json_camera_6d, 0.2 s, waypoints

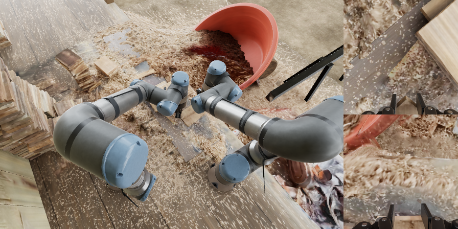R 187 -55 1076, -5 49 87, 63 69 -36, 41. L 39 -1 1041, 1 49 87, 11 -87 48, 32. Camera 984, 2 -48 -88
{"right": {"position": [0.187, -0.055, 1.076], "rotation": [0.778, -0.528, 0.342, 0.627, 0.690, -0.361], "gripper": 0.041}, "left": {"position": [0.039, -0.001, 1.041], "rotation": [-0.994, -0.094, 0.062, 0.112, -0.868, 0.484], "gripper": 0.032}}

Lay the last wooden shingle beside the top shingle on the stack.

{"right": {"position": [0.183, -0.060, 1.077], "rotation": [0.776, -0.524, 0.352, 0.629, 0.688, -0.362], "gripper": 0.041}, "left": {"position": [0.037, -0.008, 1.040], "rotation": [-0.994, -0.082, 0.068, 0.104, -0.871, 0.481], "gripper": 0.000}}
